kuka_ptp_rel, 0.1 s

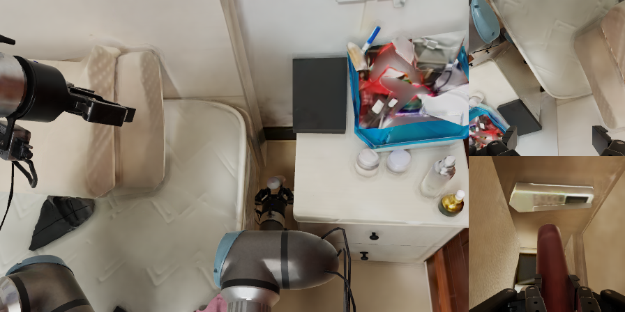R joints 117 9 71 -231 -91 0, 623 214 147, 78 39 -49, -45 89 -2, 34. L joints 72 -126 110 -103 -82 -16, 376 304 910, 49 -2 -87, 1 100 -2, 87. Camera 218 -119 1356, 32 38 -87, 50 -85 -19

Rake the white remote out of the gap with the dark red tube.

R: PTP_REL {A1 -0.13, A2 0.67, A3 -0.76, A4 0.33, A5 0.06, A6 0.28}
R: GRIP(0.1)
